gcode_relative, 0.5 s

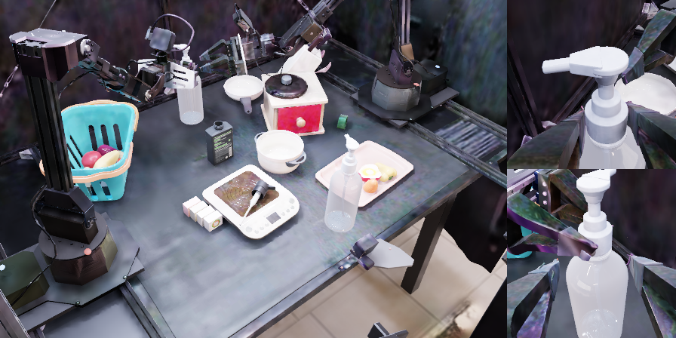R 279 -12 175, 52 85 -13, 85 -52 -2, 49. L 304 28 171, 50 -84 -19, -86 -51 -1, 29. Camera -663 551 786, 59 -45 -67, -61 -79 0

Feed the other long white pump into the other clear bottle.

T1 G91 G1 X-67.3 Y-4.7 Z26.7 A7.8 B31.2 C0.7 S49.6
T2 G91 G1 X-1.6 Y2.0 Z0.7 A0.0 B0.0 C0.0 S48.4
